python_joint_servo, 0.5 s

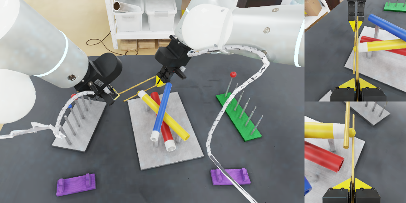R joints 17 -67 2 67 -17 29 -92, 733 -11 60, -15 47 -87, 83 54 15, 3. L joints 2 -35 0 103 53 60 23, 622 133 120, 37 -33 -87, -82 -55 -14, 4. Camera 183 23 592, 66 -1 -75, -2 -100 -1
right.servo_j([0.291, -1.176, 0.040, 1.166, -0.303, 0.507, -1.610])
right.gripper.move(0.003)
left.servo_j([0.031, -0.615, -0.007, 1.798, 0.927, 1.044, 0.396])
left.gripper.move(0.004)

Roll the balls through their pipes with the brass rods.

right.gripper.move(0.000)
left.servo_j([-0.051, -0.608, 0.005, 1.905, 0.960, 1.051, 0.251])
left.gripper.move(0.000)
